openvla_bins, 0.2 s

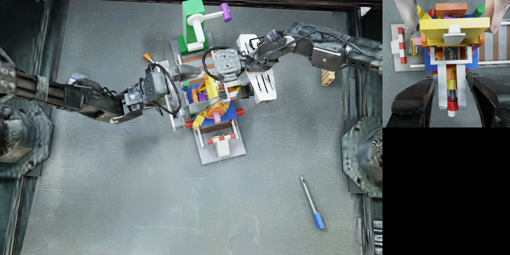R 104 -92 866, -42 33 84, -24 -94 25, 37. L 45 -91 820, 97 -25 3, -25 -94 23, 56. Camera 948, 1 -25 -97

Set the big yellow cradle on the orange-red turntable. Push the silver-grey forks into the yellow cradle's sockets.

128 128 128 128 128 128 0 128 128 128 129 128 128 58
